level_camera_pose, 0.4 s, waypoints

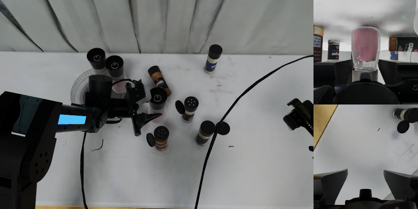R 296 470 142, 9 97 24, -58 -15 80, 69. L -5 656 308, 91 36 19, -22 3 98, 48. Camera 719, -1 90 44, 100 1 0
R574618286509597524442485580069 L499664327591536519478503598048

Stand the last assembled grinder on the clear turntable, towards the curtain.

L499654327592535519479502598033
